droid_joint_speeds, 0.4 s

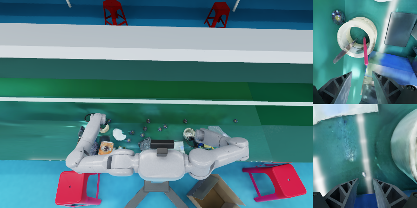R joints -34 -21 -22 -98 17 31 28, 243 -324 30, 0 0 -100, 99 -14 0, 19. L joints -91 20 108 -92 35 21 -68, 352 520 168, 16 34 -93, -97 -10 -20, 30. Camera -119 41 1436, 48 -2 -88, 0 -100 2

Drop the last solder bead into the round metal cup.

[-0.04, -0.05, 0.00, 0.07, 0.02, -0.03, -0.03, 0.76, 0.00, 0.00, 0.00, 0.00, 0.00, 0.00, 0.00, 0.64]
